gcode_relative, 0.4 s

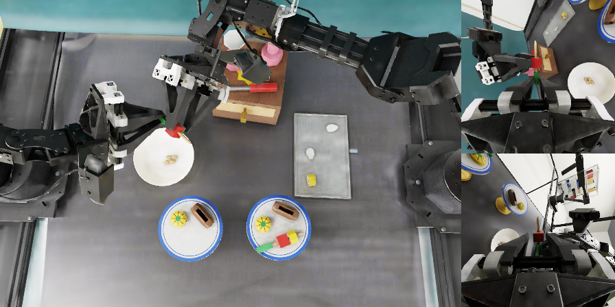R 51 99 218, -85 34 -41, -20 51 83, 35. L 64 139 210, 41 -80 -44, -51 20 -84, 10. Camera -173 1 787, 29 1 -96, 3 -100 -1

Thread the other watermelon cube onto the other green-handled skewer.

T1 G91 G1 X-6.4 Y-3.0 Z36.8 A-8.8 B0.2 C-12.7 S44.8
T2 G91 G1 X0.0 Y0.0 Z0.0 A0.0 B0.0 C0.0 S0.0
